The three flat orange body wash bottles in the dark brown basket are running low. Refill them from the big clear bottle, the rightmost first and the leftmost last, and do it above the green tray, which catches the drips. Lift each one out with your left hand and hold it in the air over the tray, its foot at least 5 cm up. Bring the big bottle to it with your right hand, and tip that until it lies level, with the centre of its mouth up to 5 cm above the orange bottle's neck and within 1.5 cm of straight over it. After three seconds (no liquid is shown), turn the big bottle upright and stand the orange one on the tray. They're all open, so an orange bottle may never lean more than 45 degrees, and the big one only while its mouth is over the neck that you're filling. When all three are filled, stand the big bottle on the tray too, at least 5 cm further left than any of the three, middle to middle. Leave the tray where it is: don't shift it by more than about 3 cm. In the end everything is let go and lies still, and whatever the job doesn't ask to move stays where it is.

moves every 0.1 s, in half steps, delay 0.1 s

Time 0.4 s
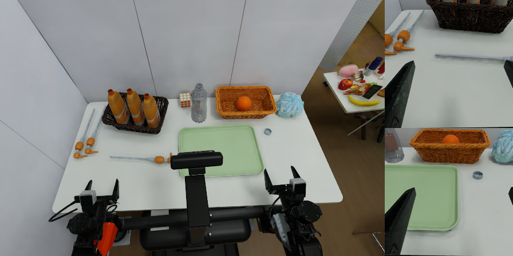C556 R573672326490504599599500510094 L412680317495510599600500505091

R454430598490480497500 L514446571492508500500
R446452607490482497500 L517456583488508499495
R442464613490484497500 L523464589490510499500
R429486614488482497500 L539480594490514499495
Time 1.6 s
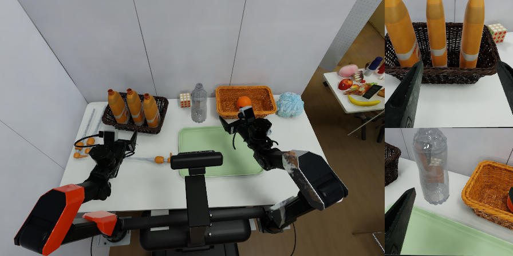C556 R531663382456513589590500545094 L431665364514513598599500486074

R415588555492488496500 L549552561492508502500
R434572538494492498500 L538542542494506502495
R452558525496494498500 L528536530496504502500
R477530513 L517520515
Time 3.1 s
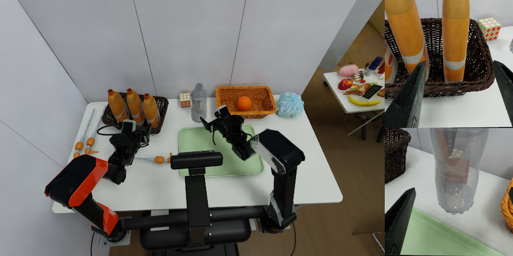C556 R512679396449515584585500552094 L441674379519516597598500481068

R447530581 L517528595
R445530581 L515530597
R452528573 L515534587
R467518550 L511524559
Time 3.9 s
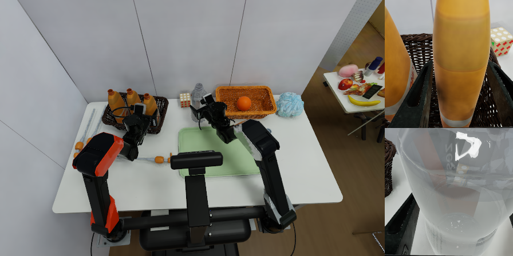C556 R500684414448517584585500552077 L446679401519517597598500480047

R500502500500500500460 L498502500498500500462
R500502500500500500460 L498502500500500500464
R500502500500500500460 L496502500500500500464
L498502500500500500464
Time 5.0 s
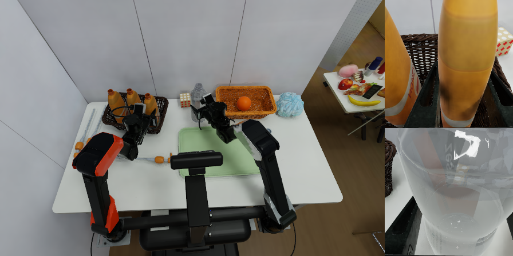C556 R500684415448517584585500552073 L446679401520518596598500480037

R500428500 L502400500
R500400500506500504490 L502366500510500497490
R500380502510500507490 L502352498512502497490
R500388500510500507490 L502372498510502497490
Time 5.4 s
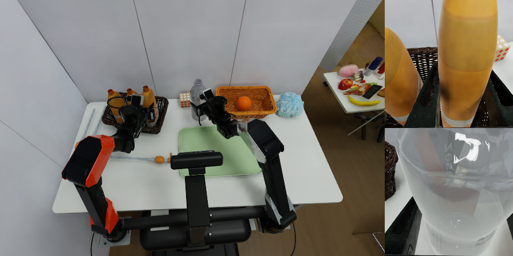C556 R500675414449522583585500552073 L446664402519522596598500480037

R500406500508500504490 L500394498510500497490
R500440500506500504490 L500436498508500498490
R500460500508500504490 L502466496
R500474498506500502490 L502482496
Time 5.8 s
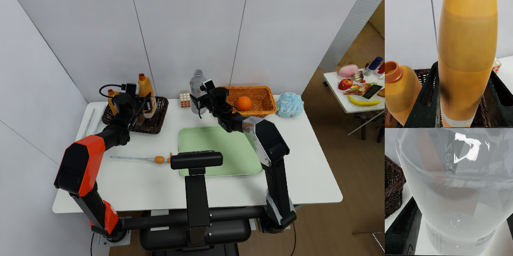C556 R500666415449520583585500552073 L446652402520519596598500480037

R500476498506500504490 L502484496
R500476500506500504490 L500484498
R500476500506500504490 L502484498
R500478498 L502484498
R500482500 L500488498
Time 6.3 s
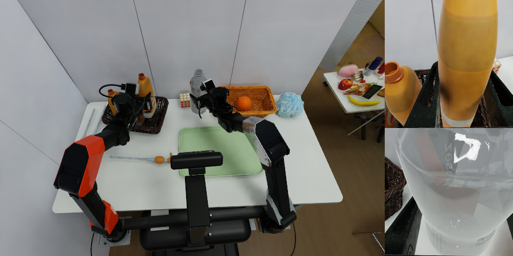C556 R500664415449518584585499552073 L446651401520519596598500480037

R500488500 L500492500
hold
hold
hold
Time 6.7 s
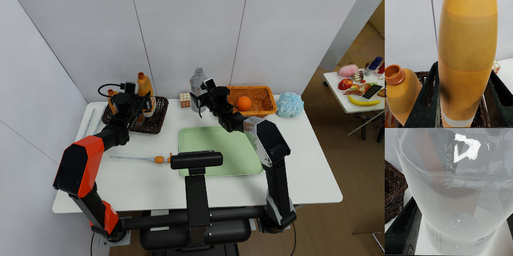C556 R500663415448517584585500552073 L445650401520517596598500480037

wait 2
R517496487500502498490 L513502487498506500490
R531492476 L527502476498510500490
R561484453500502496490 L553504449500520500490
R584480439502504494490 L568506432500528500490
R600476426502504494490 L581504418500532500490
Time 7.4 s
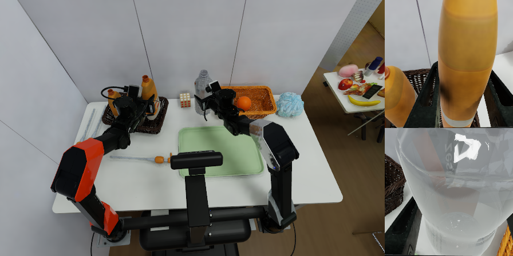C556 R510661407450518585586497551073 L454651394531518593595500469037

R601472420502504494490 L585500415500534500490
R605474420502504494490 L589500411500536498490
R603474420502504494490 L587504413500534498490
R607478420502506494490 L591506415500536500490
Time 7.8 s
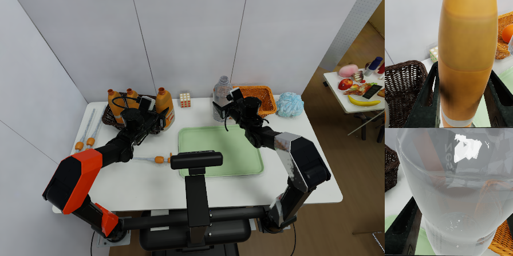C556 R530655392452518586586493550073 L471652378551517584586500448037

R605478418502504494490 L593508419500536500490
R605480418502506494490 L596512425500534500490
R603478420502506494490 L600516428498534500490
R589474421505506484490 L606522436498534502490
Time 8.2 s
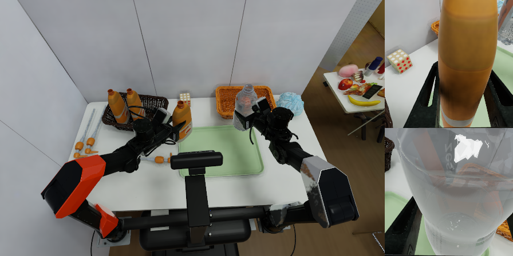C556 R550651376454519587587489548073 L490653363569516570571500430037

R577470420507508474490 L609524446498534502490
R527468441510504469490 L615526458498532500490
R488468465514502465490 L618530469498530502490
R459476480512496463490 L613536482498528504490
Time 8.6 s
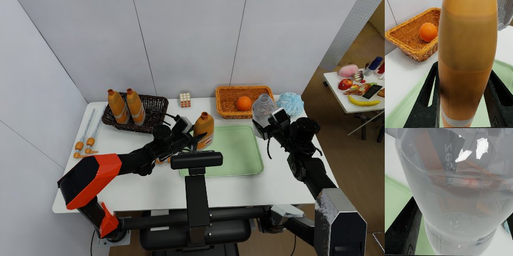C556 R559646365462521590585469543073 L509655355581516556557500418037

R455484485508498464490 L607540492498524504490
R461486490505496474490 L582538499498516504490
R468490492505496482490 L562532500498512504490
R486500497501500490490 L532520500498506502490
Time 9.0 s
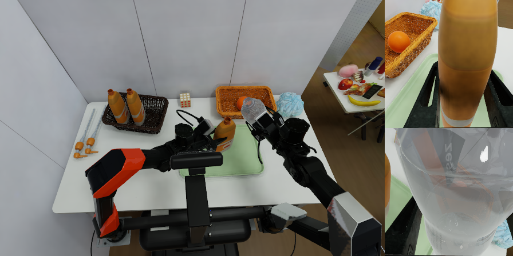C556 R551641362467522592575447540073 L528660354589517543544500410037

R490504499 L512510499
R498506502 L502504496
R498506504 L502500496
R498508504
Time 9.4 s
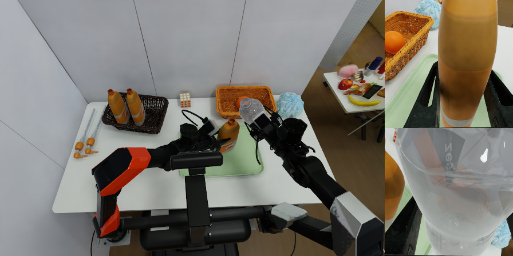C556 R550641362467523591574446540073 L529661354589517543543500410037

R498508504
R500506502
R500504502
hold
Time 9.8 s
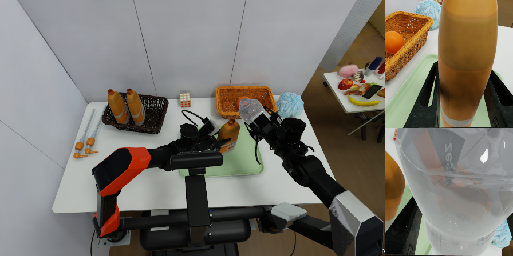C556 R550641362467524591574446541073 L529661353589517542543500410037

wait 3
R498498500502498492490
R496498502505498486490
R502500504507500476490
R508506506510500469490
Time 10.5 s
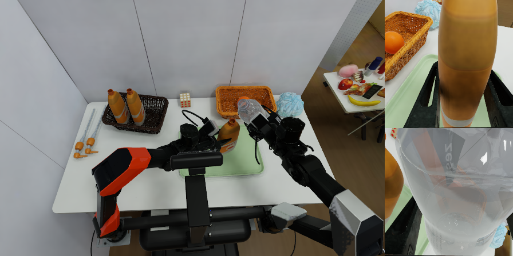C556 R550641363468524592569439540073 L529661353589517542543500410037

R516504507512500465490
R522504507512500463490
R526498507510502463490
R526492507510502463490
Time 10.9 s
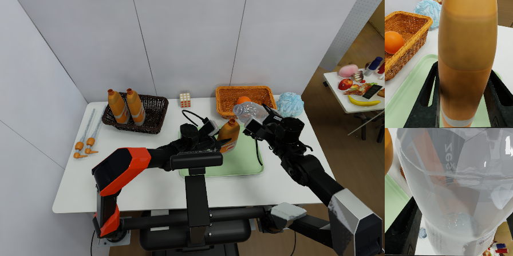C556 R554642364475524594546418533073 L529661353589517542543500410037

R522484505512502463490
R520478505512502463490
R514472503512500463490
R510468503512500463490
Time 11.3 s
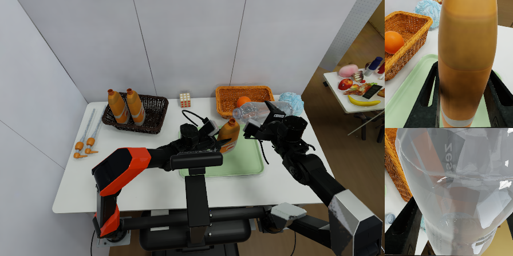C556 R557639365480522596524407527073 L529661353589517542543500410037

R506466502512502465490
R502464502512500465490
R498468500509498474490
R500476500505500482490
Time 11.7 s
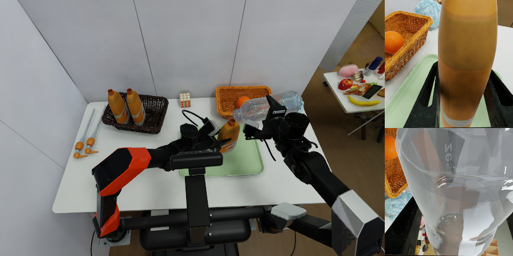C556 R559631366486517598497402517073 L529661353589517542543500410037

R500490500503500490490
hold
hold
hold
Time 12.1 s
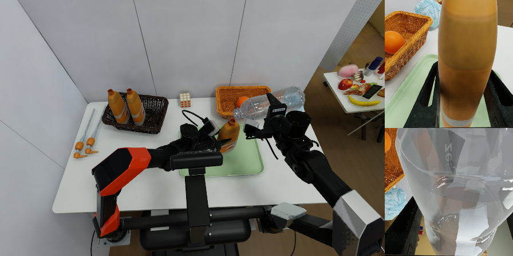C556 R559630366487517598492402516073 L529661353589517542543500410037

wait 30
R500506500498500508490
R500514500495500514490
R498528500491500526490
R498538500488502533490
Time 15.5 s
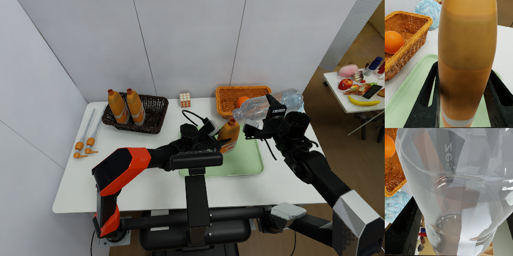C556 R558631365485518597500402518073 L529661353589517542543500410037

R498540500488502537490
R494536498488500541490
R490530495486500541490
R486526495486500541490
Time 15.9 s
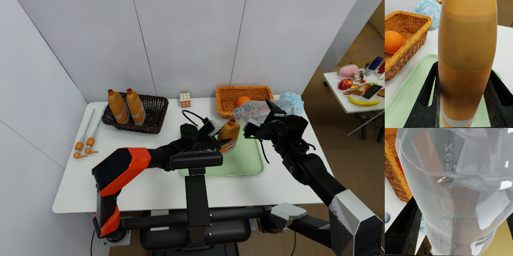C556 R557639365480522595529408527073 L529661353589517542543500410037

R482518495486500541490
R476514493486500541490
R472506490488500541490
R470502490488498541490
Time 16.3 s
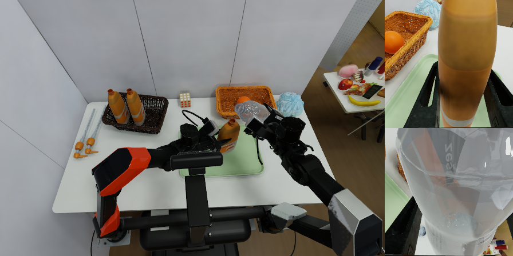C556 R553642364474524593556425535073 L529661353589517542543500410037

R488500497488498543490
R504500502488498543490
R535510512486502541490 L509506515500492500490
R553518515486502541490 L520510527500484500490
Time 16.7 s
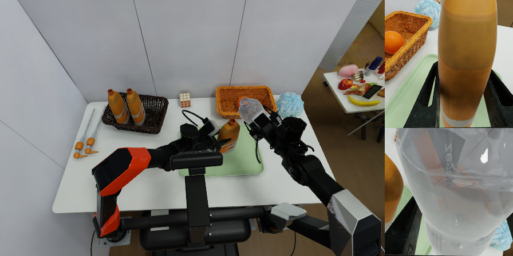C556 R551642363463523590575450543073 L530661354589517543544500410037

R565526520486506541490 L543524551500472500490
R561530519486506541490 L560534568500464500490
R555534519484504539490 L570544576498460502490
R551534519484504537490 L574554578498458504490
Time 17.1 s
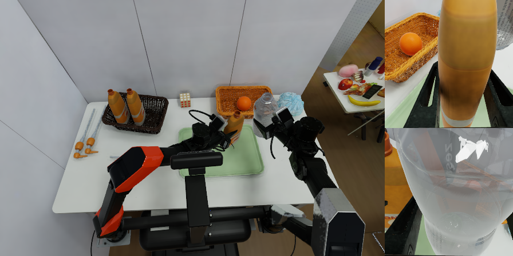C556 R562646366456518588587483547073 L538664367574517565566500425037

R539528516488504527490 L572562574498458502490
R529524512491502520490 L570572572498460502490
R516514505495500512490 L551582547500476504490
R508508504 L533584526500488502490
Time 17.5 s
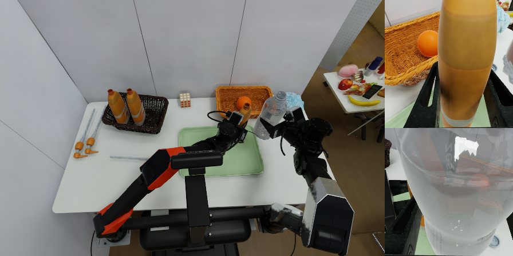C556 R568650368455516588589499546073 L550674380555516582583499444037

R502504502 L511562511498494502490
R502504502 L504532504
R500504502 L500512502
R500504500 L500510502
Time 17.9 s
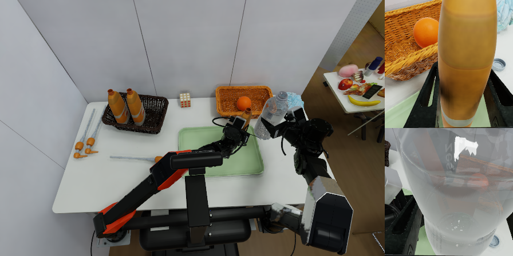C556 R568650368455516588589499546073 L551681381553517583584499446037

L500510502
L500510502
L498510502
L498510500
L500510500
L500506500
L498506502
L498506500
L500502500
hold
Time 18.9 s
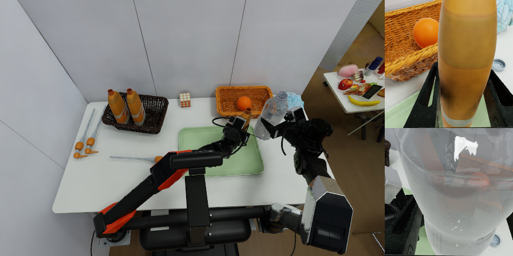C556 R568650368455516588589500546073 L552682381553517583584499446037

hold
L500502500500500502530
L500502500500500500530
L500502500500500500525
L500500500500500500507
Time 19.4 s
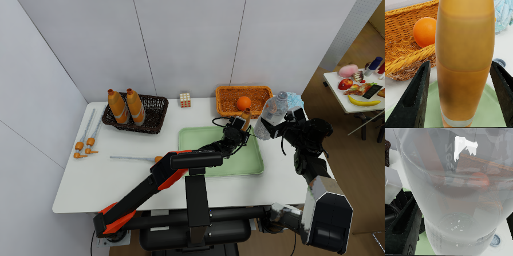C556 R568650368455516588589500546073 L552682381553517583584499446062

hold
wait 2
L489496481
L478488465
L460474430
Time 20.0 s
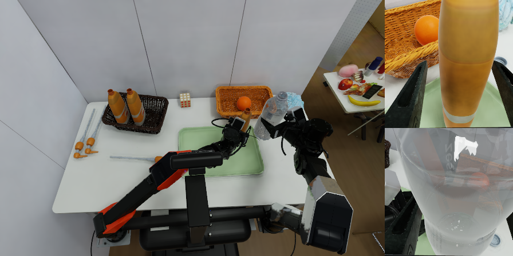C556 R568650368455516588589500546073 L549684379552518583585500447066

L445452407
L417446411502498498500
L394448428502496496500
L372462467502490496500
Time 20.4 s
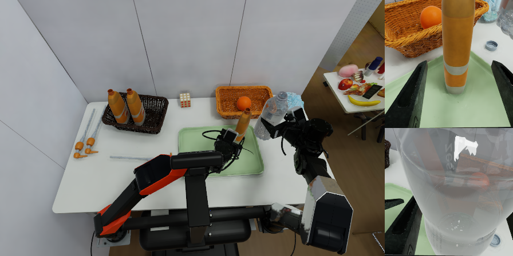C556 R568650368455516588589500546073 L535678363551518584585500448066

L364472492500488498500
L359482514500484500500
L360484524500484498500
L362488528502484498500
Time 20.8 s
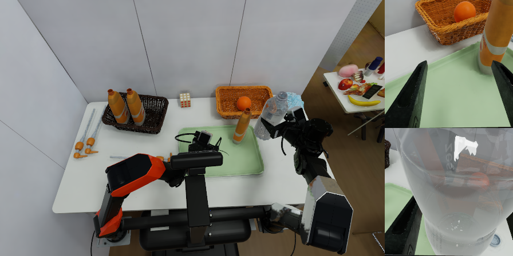C556 R568650368455516588589500546073 L513676363544518588589500455066

L362490530502484498500
L364492528500484498500
L364492528500484500500
L364490528502484500500
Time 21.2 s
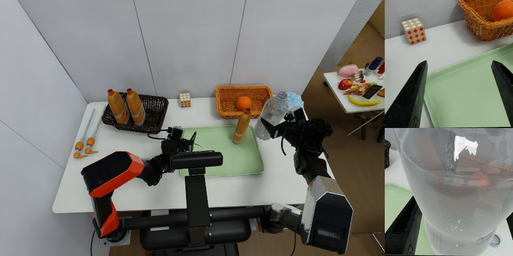C556 R568650368455516588589500546073 L483676370534518592594500466066

L362492528502484498500
L362492526502484498500
L362494526502482500500
L364494528502482500500
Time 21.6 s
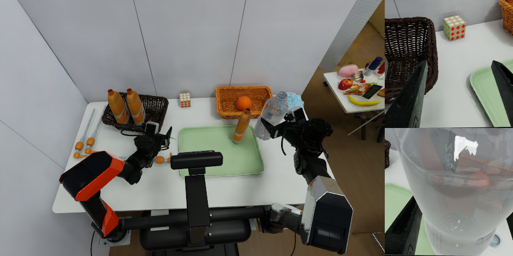C556 R568650368455516588589500546073 L457675376524518595597499476066

L364494528502484500500
L368494527502484502500
L372496525502482502500
L401498518500486500500
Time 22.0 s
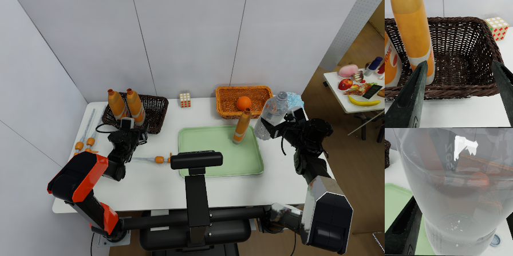C556 R568650368455516588589500546073 L432675381515517597599500485066

L427498514500490500500
L465498508
L486500503
hold
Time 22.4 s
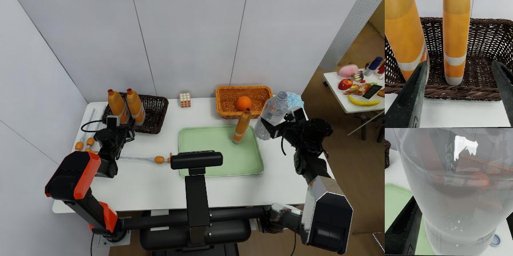C556 R568650368455516588589500546073 L423675383510517598600499490066

hold
L503504520
L506508538
L508516575
L510524599
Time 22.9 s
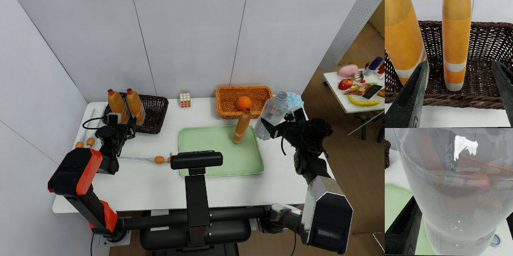C556 R568650368455516588589500546073 L423675388510516598599500490066

L510528599
L509530589
L507522560
L506514538
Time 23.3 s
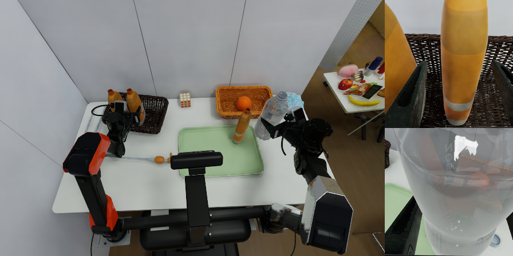C556 R568650368455516588589500546073 L424678405510517598599500490066

L503508516498500500460
L502500506500500500460
L502500502500500500460
L502498502500500500464
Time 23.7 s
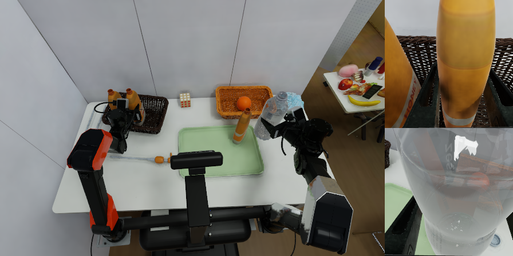C556 R568650368455516588589500546073 L425680409510517598599500490037

L502498500500500500464
L502500500502500500464
hold
hold
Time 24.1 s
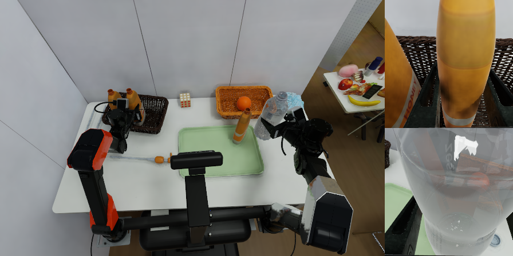C556 R568650368455516588589500546073 L425680409510517598599500490037

hold
hold
hold
L500480500
L500464500
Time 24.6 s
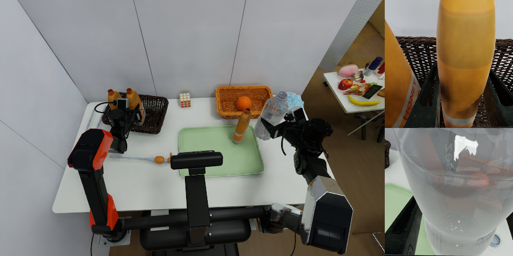C556 R568650368455516588589500546073 L425680409510517598599500490037

L500432500
L500398500
L500364500510500501490
L498356500510500501490
